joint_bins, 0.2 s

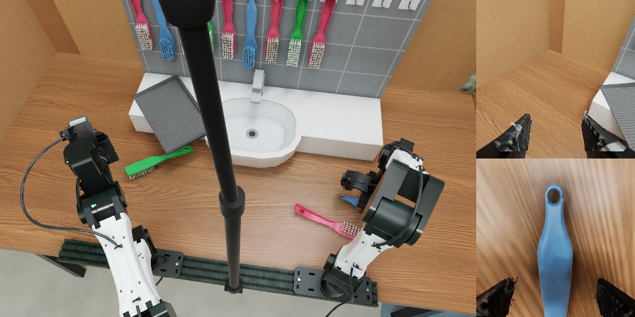R joints -22 98 54 -47 -3 -96, 251 -349 30, 1 5 -100, 96 -29 0, 61. L joints 34 28 34 -21 -1 0, 213 395 285, 79 55 -26, 57 -82 0, 45. Camera -210 -34 981, 51 7 -86, 13 -99 0

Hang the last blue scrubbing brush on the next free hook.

128 131 126 133 128 128 163 128 128 128 128 128 128 120
